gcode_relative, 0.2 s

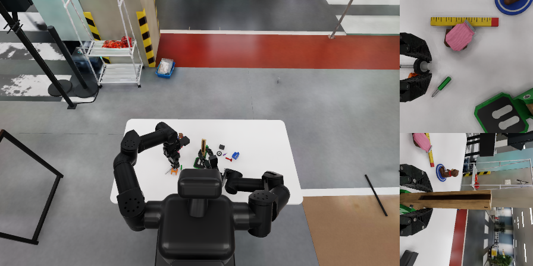R 512 -27 91, 91 33 -26, 34 -94 0, 31. L 427 164 23, -6 1 -100, -72 -69 4, 26. Camera -189 -4 1384, 54 0 -84, 1 -100 1

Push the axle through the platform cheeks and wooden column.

T1 G91 G1 X0.0 Y0.0 Z0.0 A0.0 B0.0 C0.0 S0.0
T2 G91 G1 X1.2 Y-0.4 Z2.0 A-0.4 B-0.2 C-0.1 S0.0
